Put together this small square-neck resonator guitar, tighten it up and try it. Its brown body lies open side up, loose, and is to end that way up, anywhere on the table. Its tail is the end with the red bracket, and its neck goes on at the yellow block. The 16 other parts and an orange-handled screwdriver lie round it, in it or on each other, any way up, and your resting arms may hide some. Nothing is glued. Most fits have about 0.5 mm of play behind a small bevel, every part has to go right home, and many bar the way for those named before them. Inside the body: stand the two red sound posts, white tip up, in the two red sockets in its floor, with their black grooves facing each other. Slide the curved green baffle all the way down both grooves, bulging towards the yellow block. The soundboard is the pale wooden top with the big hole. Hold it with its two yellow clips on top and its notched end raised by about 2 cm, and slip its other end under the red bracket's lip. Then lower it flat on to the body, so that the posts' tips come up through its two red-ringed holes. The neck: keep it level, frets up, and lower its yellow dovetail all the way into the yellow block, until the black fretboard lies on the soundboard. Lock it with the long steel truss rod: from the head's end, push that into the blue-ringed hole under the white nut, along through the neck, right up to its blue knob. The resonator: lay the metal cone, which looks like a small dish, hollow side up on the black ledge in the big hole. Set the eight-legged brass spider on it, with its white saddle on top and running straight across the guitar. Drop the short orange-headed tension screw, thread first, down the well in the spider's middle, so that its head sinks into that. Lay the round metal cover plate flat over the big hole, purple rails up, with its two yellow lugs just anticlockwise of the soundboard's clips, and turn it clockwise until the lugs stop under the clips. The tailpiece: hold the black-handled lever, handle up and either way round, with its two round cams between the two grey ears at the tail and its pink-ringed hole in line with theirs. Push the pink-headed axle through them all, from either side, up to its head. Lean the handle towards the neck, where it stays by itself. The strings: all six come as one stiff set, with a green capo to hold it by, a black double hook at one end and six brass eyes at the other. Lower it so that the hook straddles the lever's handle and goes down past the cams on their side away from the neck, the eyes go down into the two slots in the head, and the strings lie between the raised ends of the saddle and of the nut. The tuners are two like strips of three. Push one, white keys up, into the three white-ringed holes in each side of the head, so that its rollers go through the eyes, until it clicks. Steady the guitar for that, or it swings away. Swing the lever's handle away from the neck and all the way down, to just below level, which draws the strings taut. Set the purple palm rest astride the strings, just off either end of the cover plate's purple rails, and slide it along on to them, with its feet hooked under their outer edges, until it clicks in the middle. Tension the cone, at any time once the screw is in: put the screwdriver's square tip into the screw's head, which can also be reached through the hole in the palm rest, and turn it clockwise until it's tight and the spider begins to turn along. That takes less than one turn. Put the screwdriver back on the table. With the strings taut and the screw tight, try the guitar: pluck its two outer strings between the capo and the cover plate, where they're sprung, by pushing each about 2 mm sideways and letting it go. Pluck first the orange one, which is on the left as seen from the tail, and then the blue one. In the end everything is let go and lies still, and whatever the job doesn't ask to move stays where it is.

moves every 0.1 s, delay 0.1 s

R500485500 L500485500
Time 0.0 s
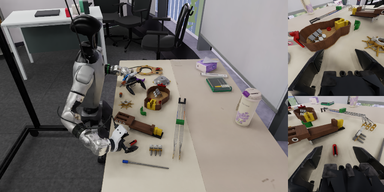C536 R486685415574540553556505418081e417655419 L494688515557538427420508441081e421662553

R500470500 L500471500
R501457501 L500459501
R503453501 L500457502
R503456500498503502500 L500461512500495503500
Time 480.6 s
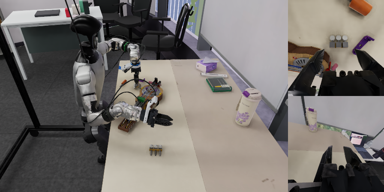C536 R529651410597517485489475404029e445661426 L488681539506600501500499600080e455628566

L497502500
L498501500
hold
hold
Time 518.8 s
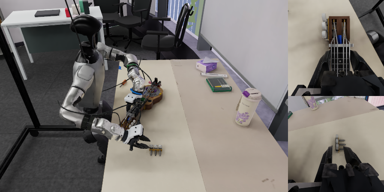C536 R506681406587549505494521402028e424642411 L482685456477587457411499546044e480634518

hold
R507504500
R513507501
R512509500
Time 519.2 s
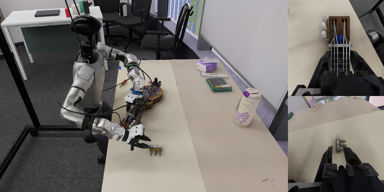C536 R509680406588548505494521402028e425643411 L482685456477587457411499546044e480634518

R507512500
R506511500
R507509501
R506508500
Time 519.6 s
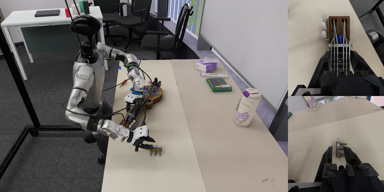C536 R512683406587549505494521402028e429645412 L482685456477587457411499546044e480634518

R506508500
R506507501
R506507501
R503505501
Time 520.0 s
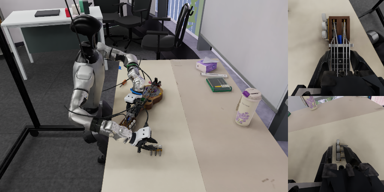C536 R514685406587549505494521402028e432646412 L482685456477587457411499546044e480634518

R501504501
R500502501
R500501502
hold
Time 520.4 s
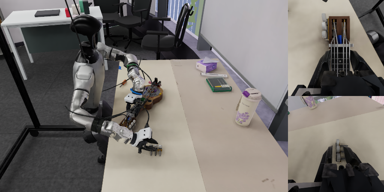C536 R514686406587550505494520402028e432647412 L482685456477587457411499546044e480634518

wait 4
R500500500500500500472
R500500500500500500472
R500500500500500500485
R500500500500500500494
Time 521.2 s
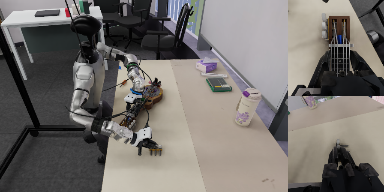C536 R514686406587550505494520402007e432647412 L482685456477587457411499546044e480634518

R500500500500500499494
R500500500500500500494
hold
hold
hold
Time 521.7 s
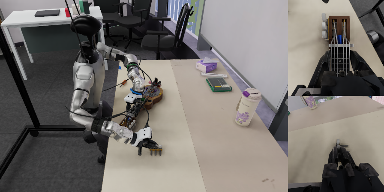C536 R514686406587549505494520402007e431646412 L482685456477587457411499546044e480634518

hold
R492487501501499499494
R484475502503498497494
R472462505506496493494
R467453508507493489494
R464448513504490488494
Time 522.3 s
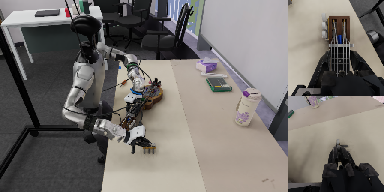C536 R502681407586550511498525403007e422640411 L482685456477587457411499546044e480634518

R467444517500487487494
R474450523496484489494
R477459524494484491494
R484472519494487494494
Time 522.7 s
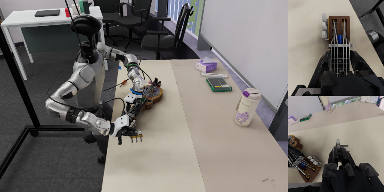C536 R490667415587543525516524404007e409630412 L482685456477587457411499546044e480634518

R483481520493486496494
R481486524492484498494
R477492528491482500494
R477495530491481500494
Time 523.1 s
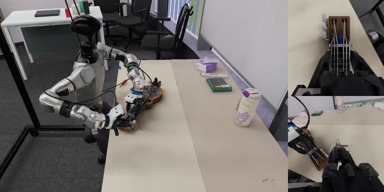C536 R483662423581545538535516408007e404626415 L482685456477587457411499546044e480634518

R476499530492480500494
R474501530493480501494
R473503530495480502494
R472503531496479502494
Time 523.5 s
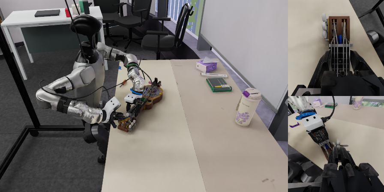C536 R475663435568550554557510418007e401623416 L482685456477587457411499546044e480634518

R471507530497479501494
R470511529497479500494
R474521526498481499494
R478527523499483498494
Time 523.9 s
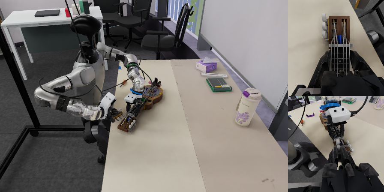C536 R466666445552552567576507435007e400624417 L482685456477587457411499546044e480634518

R483527518500487498494
R486526514500491499494
R490523511500494499494
R493520509500495499494
